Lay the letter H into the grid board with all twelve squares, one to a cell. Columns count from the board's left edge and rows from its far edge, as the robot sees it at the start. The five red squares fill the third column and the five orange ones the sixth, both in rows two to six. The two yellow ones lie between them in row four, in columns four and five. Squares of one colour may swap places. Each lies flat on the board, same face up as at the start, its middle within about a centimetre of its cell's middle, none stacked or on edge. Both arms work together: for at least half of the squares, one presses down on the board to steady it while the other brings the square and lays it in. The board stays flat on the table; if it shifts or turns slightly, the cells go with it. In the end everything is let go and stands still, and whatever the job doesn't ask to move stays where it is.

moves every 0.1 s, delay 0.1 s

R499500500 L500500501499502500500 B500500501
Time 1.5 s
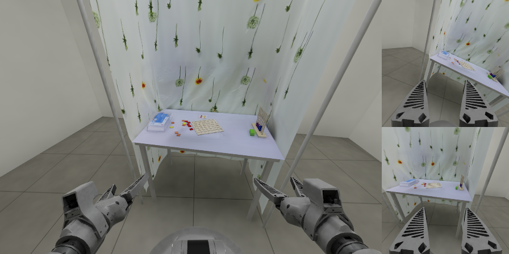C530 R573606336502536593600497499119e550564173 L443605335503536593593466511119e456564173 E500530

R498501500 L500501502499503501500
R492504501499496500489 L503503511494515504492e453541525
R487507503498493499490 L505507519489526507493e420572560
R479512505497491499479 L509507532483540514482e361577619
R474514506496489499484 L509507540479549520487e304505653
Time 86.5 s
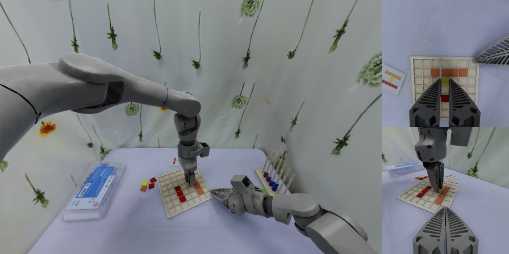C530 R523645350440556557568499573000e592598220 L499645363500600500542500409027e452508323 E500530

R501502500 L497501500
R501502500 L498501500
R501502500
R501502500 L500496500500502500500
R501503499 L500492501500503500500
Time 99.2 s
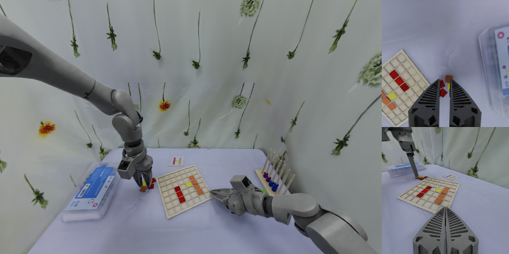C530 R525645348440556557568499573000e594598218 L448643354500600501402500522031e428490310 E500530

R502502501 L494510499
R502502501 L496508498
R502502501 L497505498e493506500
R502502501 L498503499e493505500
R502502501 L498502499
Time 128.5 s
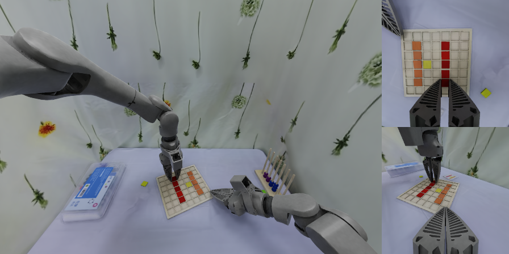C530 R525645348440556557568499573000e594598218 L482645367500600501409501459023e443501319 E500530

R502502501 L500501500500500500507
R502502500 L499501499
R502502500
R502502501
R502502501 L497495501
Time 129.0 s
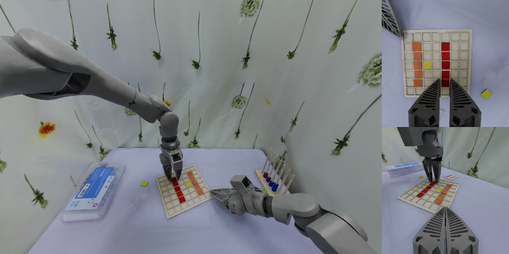C530 R525645348440556557568499573000e594598218 L482646366501600501409501459031e443500318 E500530

R502502501 L496489501500502501500
R502502500 L484488499500509501500
R502502500 L473489496499516500500
R502502501 L459493493499523500500
R502502501 L451495493500528500500
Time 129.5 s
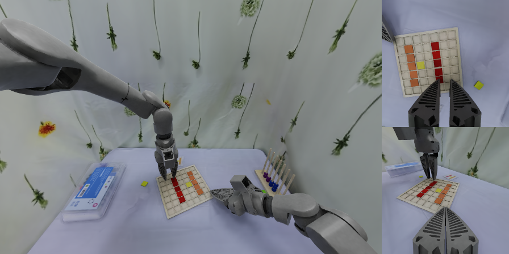C530 R525645348440556557568499573000e594598218 L473641366500600502402500479031e438498317 E500530

R502502501 L447498492499530500500
R502502500 L448499491498530499500
R502502500 L455504491498524500500
R502502501 L463507491499519500500
R502502501 L478509494499512500500
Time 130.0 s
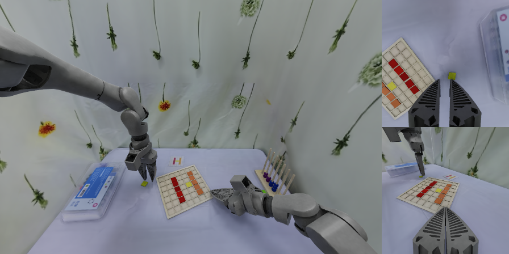C530 R525645348440556557568499573000e594598218 L449642364500600502404499527031e428498313 E500530

R502502501 L489510493498506499500
R502502500 L496509496
R502502500 L497507497
R502502501 L499504499
R502502501 L499501500
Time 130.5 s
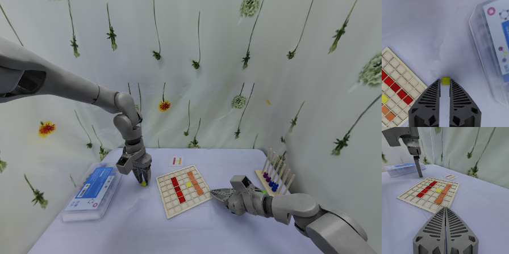C530 R525645348440556557568499573000e594598218 L446646362501600500405501532031e425499313 E500530

R502502501
R502502500
R502502500
R502502501
R502502501
R502502501
R502502500
R502502500
R502502501
R502502501
R502502501
R502502500 L499502500
R502502500 L498504500
R502502501 L499504500
R502502501 L500504500
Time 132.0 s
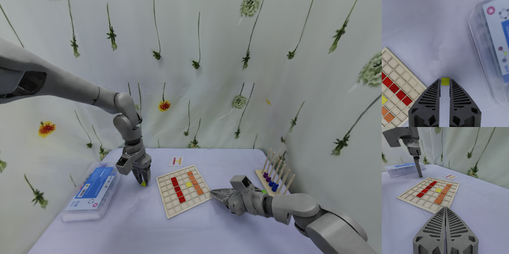C530 R525645348440556557568499573000e594598218 L446647361501600500405501532031e425500313 E500530

R502502501 L500503500
R502502500 L500503501
R502502500 L500502502501500500489
R502502501 L500502502501500500489
R502502501 L500501501500500500494
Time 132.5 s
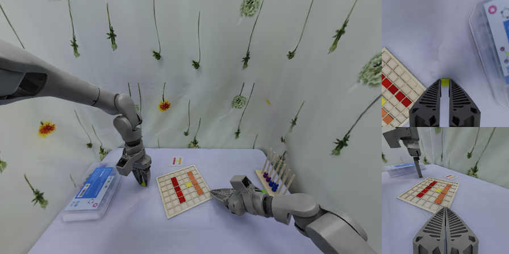C530 R525645348440556557568499573000e594598218 L446647361501600500405501533024e425500313 E500530

R502502500 L499501502
R502502500
R502502501
R502502501 L502493499500499500500
R502502501 L503485499
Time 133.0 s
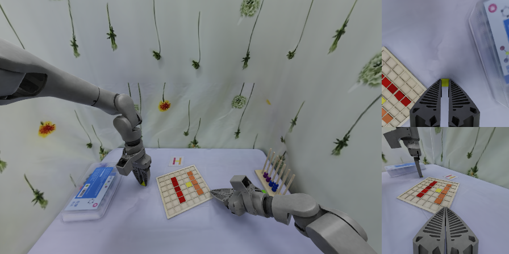C530 R525645348440556557568499573000e594598218 L446647362501600501405501532022e426500313 E500530

R502502500 L516483498500493500500
R502502500 L526486497500487500500
R502502501 L540491498500482501500
R502502501 L548495497500479501500
R502502501 L552498497501478501500
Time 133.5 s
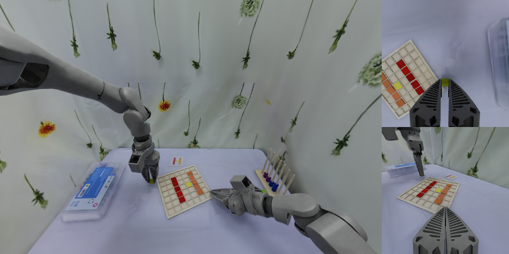C530 R525645348440556557568499573000e594598218 L459641360501600500401501511022e429496313 E500530

R502502500 L552499497501477501500
R502502500 L553500497501477500500
R502502501 L553503495500477500500
R502502501 L544506495500481501500
R502502500 L535509496500485501500
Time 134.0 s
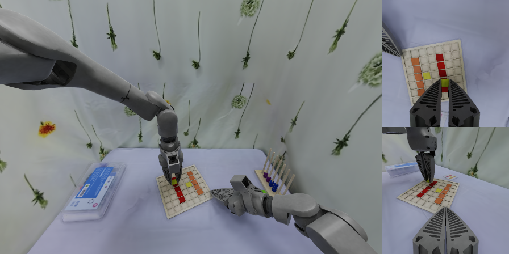C530 R525645348440556557568499573000e594598218 L486640358501600501404501471022e440495316 E500530

R502502500 L522510497500490501500
R502502501 L513510497500494500500
R502502501 L505509498
R502502501 L503507499
R502502500 L502504500
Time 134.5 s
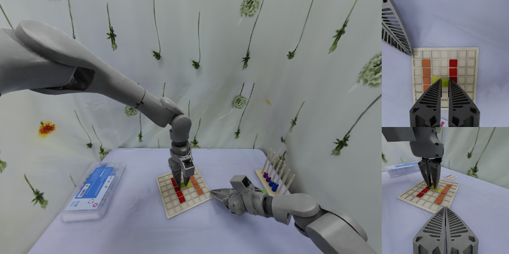C530 R526645348440556557568499573000e594598218 L494644357500600501409501459022e446498318 E500530

R502502500 L501502501
R502502501
R502502501
R502502500
R502502500
R502502501
R502502501
R502502501
R502502500
R502502500
R502502501
R502502501
R502502500 L501501499
R502502500 L502502499
R502502501 L501502499
R502502501
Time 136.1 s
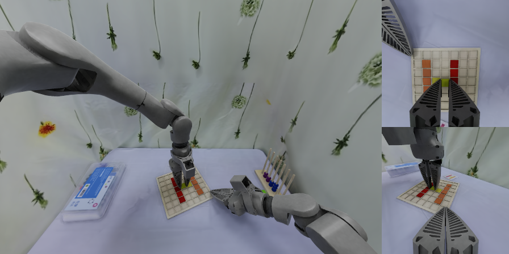C530 R526645348440556557568499573000e594598218 L494646357500600501409501459022e447499319 E500530

R502502500 L501500500500500500510
R502502500 L501500500500500500510
R502502501 L501500499500500500507
R502502501 L500500500
R502502501
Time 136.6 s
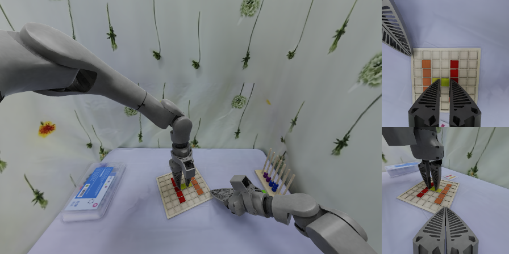C530 R526645348440556557568499573000e594598218 L494646357500600501409501458030e447499319 E500530

R502502500
R502502500 L499497501
R502502501 L498493503
R502502501 L490494512
R502502500 L483496520
R502502500 L483501518
R502502501 L486506510
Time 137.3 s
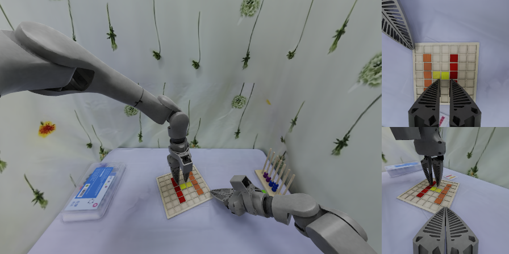C530 R526645348440556557568499573000e594598218 L491643362501600502409502458030e446499318 E500530

R502502501 L492507503
R502502500 L495506500
R502502500 L497505499
R502502501 L498504499
R502502501 L498503499
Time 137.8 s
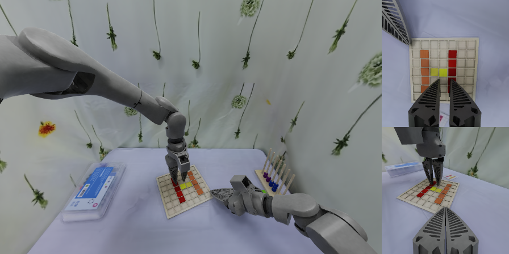C530 R526645348440556557568499573000e594598218 L490645363501600501409501458030e445501319 E500530

R502502501 L499502498
R502502500 L499502498
R502502500 L500502498
R502502501 L500498501
R502502501 L501494503
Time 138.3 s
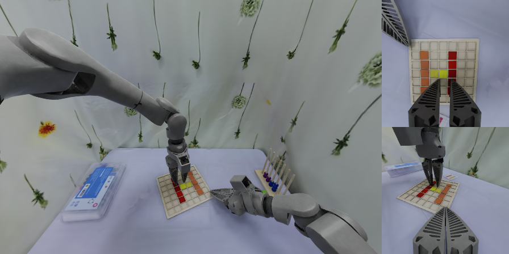C530 R526645348440556557568499573000e594598218 L490645363501600501409501458030e446501319 E500530

R502502500 L513494521
R502502500 L525497539
R502502501 L522504531
R502502501 L513509515
R502502500 L505508504
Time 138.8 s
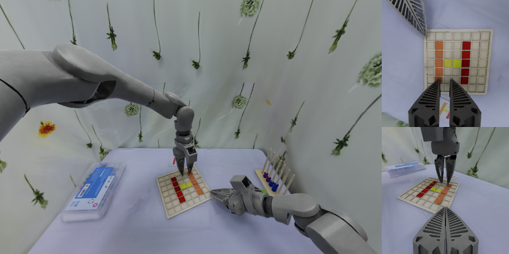C530 R526645348440556557568499573000e594598218 L498644376500600502409501458030e454507321 E500530

R502502500 L502506500
R502502501 L500504497
R502502501 L499503498
R502502500 L497502498
R502502500 L497502498
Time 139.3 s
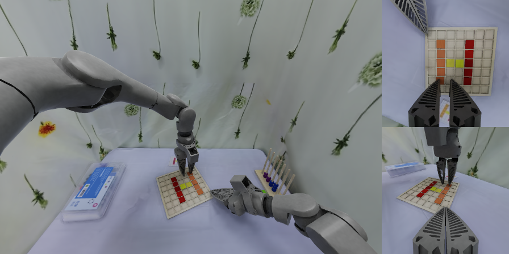C530 R526645348440556557568499573000e594598218 L498645375501600501409501458030e456509322 E500530

R502502501 L496502498
R502502501 L495501499
R502502500 L496497499
R502502500 L498494499
R502502501 L522495486
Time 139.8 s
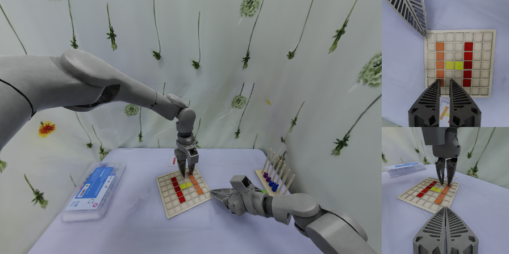C530 R526645348440556557568499573000e594598218 L499645374501600501409501459030e456508321 E500530

R502502501 L545497472
R502502500 L541500474
R502502500 L523504485
R502502501 L508505495
R502502501 L503505497
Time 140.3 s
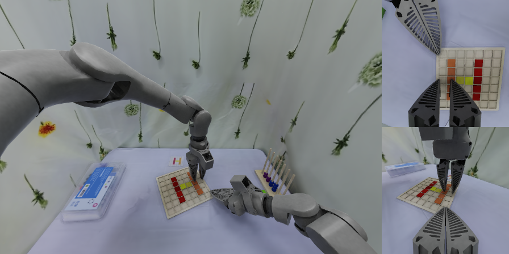C530 R526645348440556557568499573000e594598218 L513644366501600501409501458030e461506320 E500530

R502502500 L499504500
R502502500 L498504501
R502502501 L497503502
R502502501 L496502502
R502502500 L495501503
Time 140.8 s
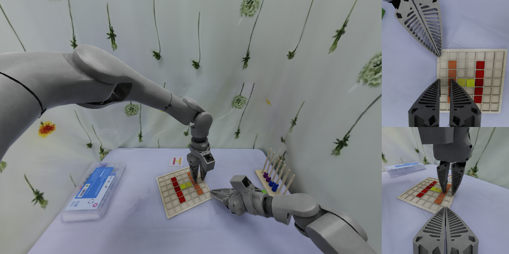C530 R526645348440556557568499573000e594598218 L513645365501600501409501458030e462507320 E500530

R502502500 L495502502
R502502501 L495498500
R502502501 L496495498
R502502500 L494495473
R502502500 L492497449
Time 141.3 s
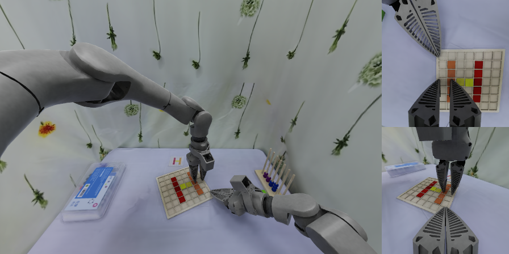C530 R526645348440556557568499573000e594598218 L513644363501600501409501459030e461505320 E500530

R502502501 L491500456
R502502501 L493502476
R502502500 L495504491
R502502500 L496504497
R502502501 L496503501
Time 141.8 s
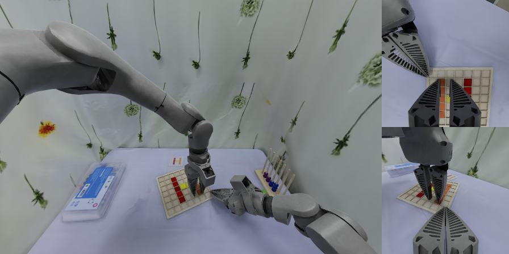C530 R526645348440556557568499573000e594598218 L511645348501600501409501459030e457498319 E500530

R502502501 L496503501
R502502500 L495503501
R502502500 L494503501
R502502501 L494502501
R502502501 L494501501
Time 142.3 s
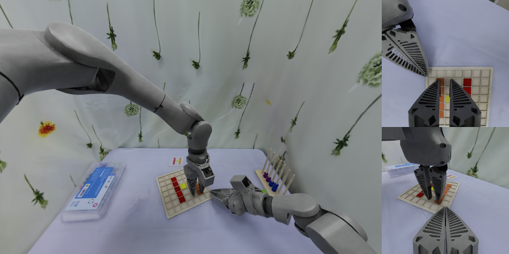C530 R526645348440556557568499573000e594598218 L510645348501600501409501458030e456499319 E500530

R502502500 L495498501
R502502500 L496495501
R502502501 L497496501
R502502501 L498499501
R502502500 L498500501
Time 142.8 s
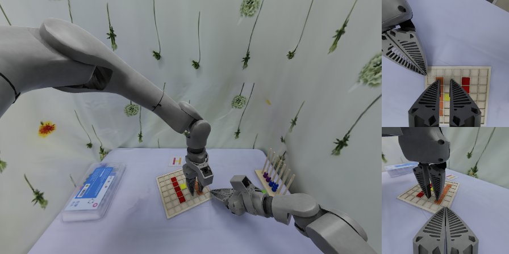C530 R526645348440556557568499573000e594598218 L509644348501600501409501458030e455497318 E500530

R502502500 L498500501
R502502501 L498500500
R502502500
R502502500
R502502501
R502502501
R502502500
R502502500
R502502501
R502502500
R502502500 L498483503
R502502501 L497465505
R502502501 L487460522
R502502500 L476466538
R502502500 L469478547
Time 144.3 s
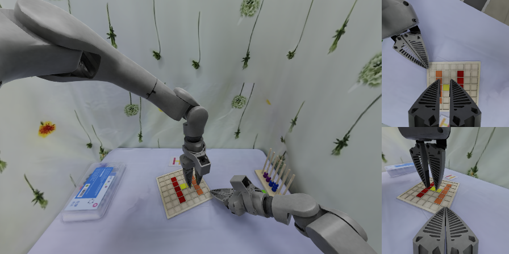C530 R526645348440556557568499573000e594598218 L503631355500600501409500459030e451492316 E500530

R502502501 L468487546
R502502500 L477495532
R502502500 L486500519
R502502501 L494502508
R502502500 L497502503
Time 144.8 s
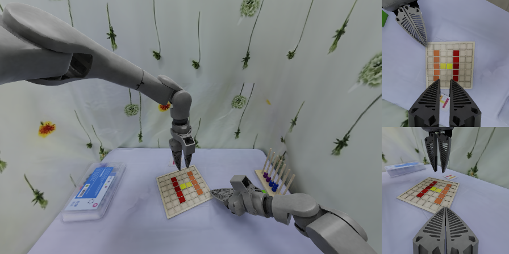C530 R526645348440556557568499573000e594598218 L494627369501600501409501459030e447493316 E500530

R502502500 L499502500
R502502501 L499502500
R502502500 L499502500
R502502500 L499502500
R502502501
R502502500
R502502500
R502502500
R502502500
R502502500
R502502500
R502502500 L503505504
R502502500 L506510508
R502502500 L511522511
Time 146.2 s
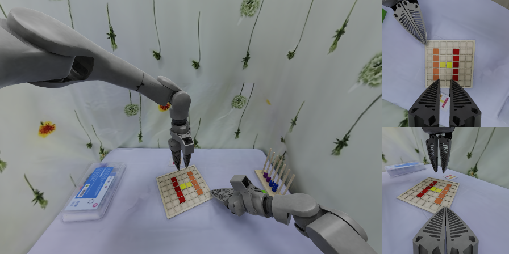C530 R526645348440556557568499573000e594598218 L493629370500600501409501458030e448496317 E500530

R502502500 L515530513
R502502500 L514533509
R502502500 L512532505
R502502500 L508523501
R502502500 L505514499
